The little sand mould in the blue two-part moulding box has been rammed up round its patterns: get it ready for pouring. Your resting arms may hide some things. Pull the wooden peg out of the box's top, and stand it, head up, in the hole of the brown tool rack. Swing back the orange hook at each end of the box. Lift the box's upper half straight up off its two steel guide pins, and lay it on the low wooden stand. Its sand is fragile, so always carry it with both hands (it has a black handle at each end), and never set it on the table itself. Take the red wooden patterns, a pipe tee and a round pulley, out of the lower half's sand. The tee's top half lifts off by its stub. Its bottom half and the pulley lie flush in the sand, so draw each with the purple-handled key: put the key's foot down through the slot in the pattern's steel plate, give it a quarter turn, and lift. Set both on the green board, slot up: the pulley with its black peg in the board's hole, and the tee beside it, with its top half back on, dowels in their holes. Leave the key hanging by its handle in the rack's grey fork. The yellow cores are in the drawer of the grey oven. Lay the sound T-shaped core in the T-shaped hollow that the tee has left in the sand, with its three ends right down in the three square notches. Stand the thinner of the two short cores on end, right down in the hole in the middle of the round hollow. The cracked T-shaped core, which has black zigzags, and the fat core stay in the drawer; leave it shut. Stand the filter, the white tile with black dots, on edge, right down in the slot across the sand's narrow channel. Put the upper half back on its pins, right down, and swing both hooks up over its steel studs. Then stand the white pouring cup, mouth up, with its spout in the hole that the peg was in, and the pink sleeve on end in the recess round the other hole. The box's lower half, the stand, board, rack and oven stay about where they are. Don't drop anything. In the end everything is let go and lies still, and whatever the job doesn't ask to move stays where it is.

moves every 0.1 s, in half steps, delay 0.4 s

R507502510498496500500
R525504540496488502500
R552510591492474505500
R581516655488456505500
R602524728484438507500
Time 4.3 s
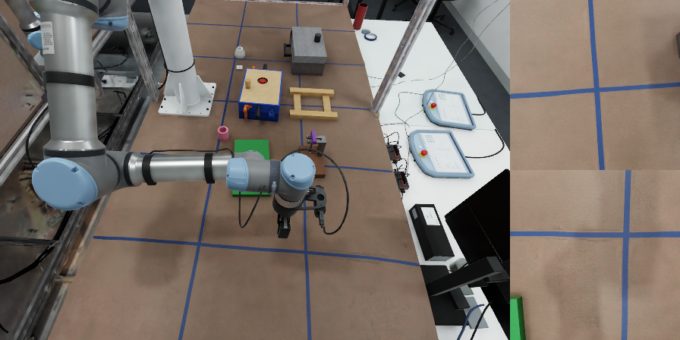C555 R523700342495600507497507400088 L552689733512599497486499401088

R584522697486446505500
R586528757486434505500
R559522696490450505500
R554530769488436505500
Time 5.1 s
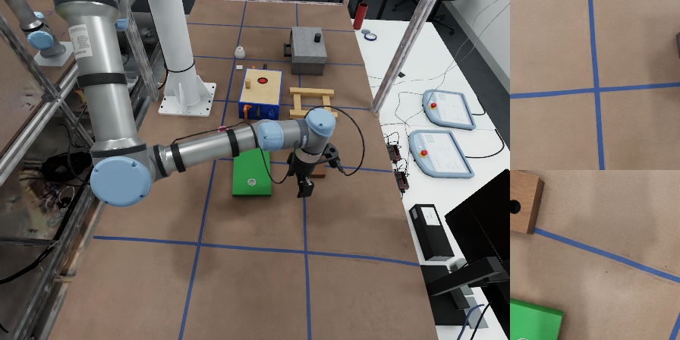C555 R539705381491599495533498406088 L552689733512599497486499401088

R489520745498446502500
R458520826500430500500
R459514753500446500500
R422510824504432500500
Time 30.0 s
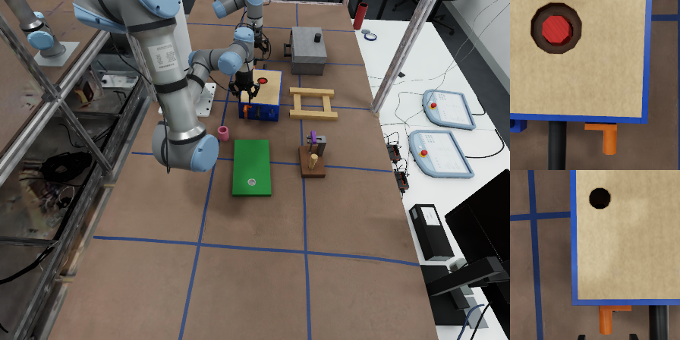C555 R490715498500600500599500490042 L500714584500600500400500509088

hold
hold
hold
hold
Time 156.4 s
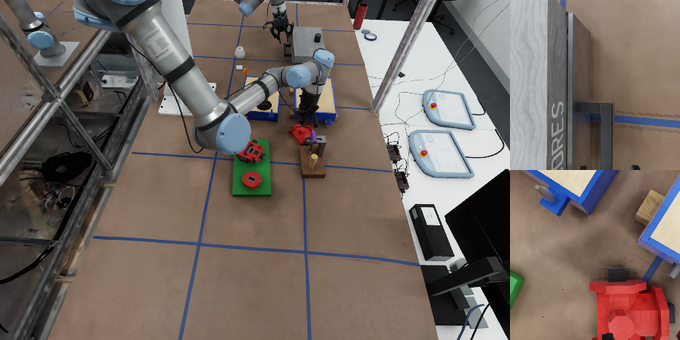C555 R558725472489599494587512549001 L545722640524597499403524503042

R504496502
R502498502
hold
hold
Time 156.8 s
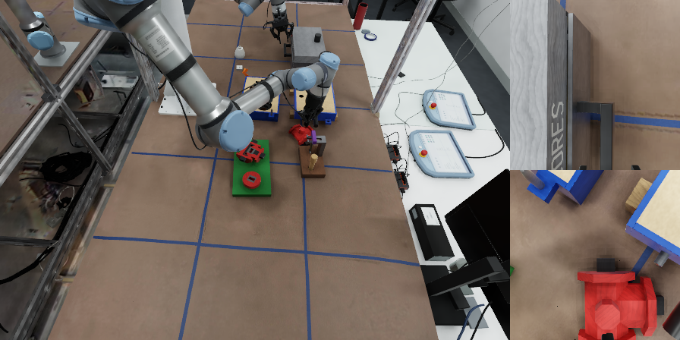C555 R561726472489599494586513549001 L545722640524597499403524503042

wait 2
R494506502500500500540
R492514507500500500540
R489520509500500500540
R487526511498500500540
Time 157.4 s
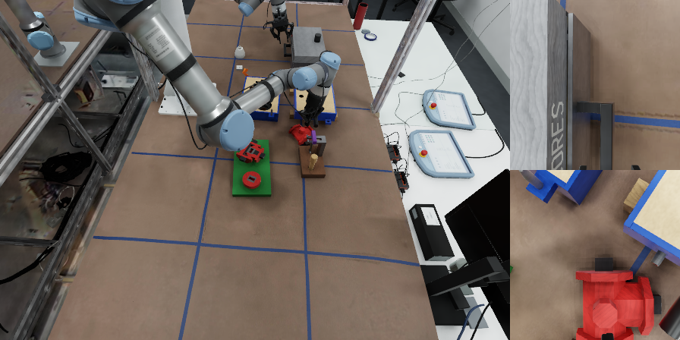C555 R561725472489599494586512550001 L545722640524597499403524503042

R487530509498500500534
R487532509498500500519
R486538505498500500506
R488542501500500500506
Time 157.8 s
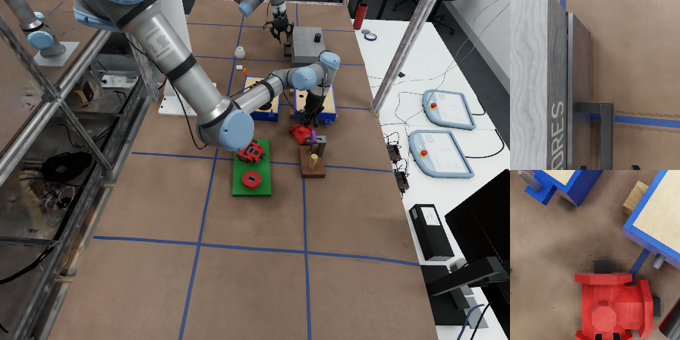C555 R561726473489599495586512550027 L545722640524597499403524503042

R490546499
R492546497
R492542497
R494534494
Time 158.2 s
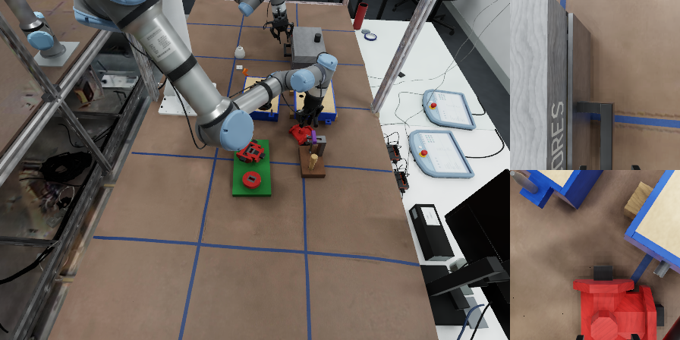C555 R559730474489599494586512550046 L545722640524597499403524503042

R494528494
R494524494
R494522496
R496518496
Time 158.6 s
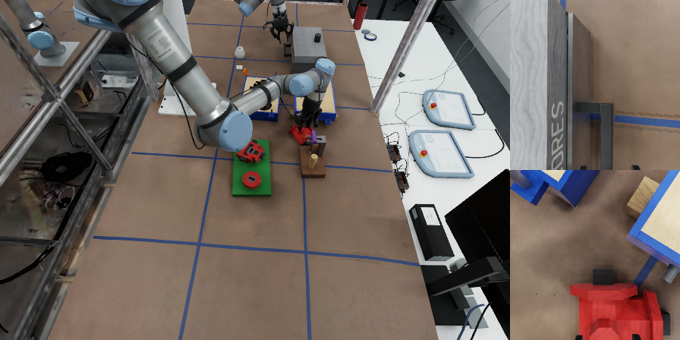C555 R559734474490599494586512550046 L545722640524597499403524503042

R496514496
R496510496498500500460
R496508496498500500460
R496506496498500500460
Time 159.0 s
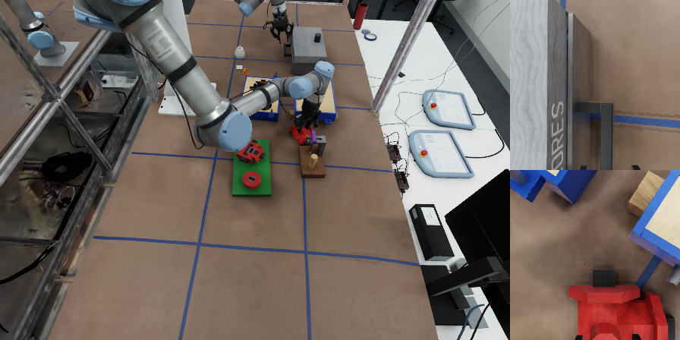C555 R558736474490599494586512550046 L545722640524597499403524503042

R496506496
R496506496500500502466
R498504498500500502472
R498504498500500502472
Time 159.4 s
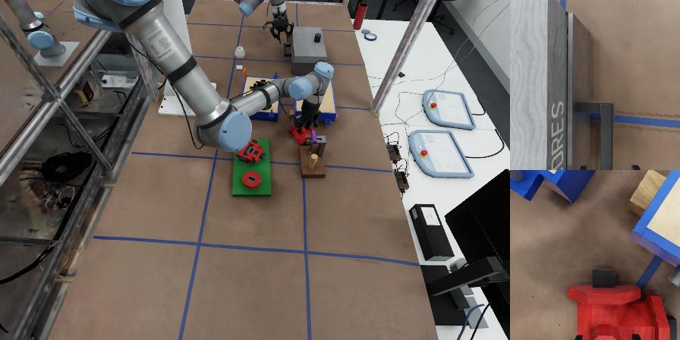C555 R558737474490599494586512550034 L545722640524597499403524503042

R498504498500500502472
R498504496
R498504496
R496504496
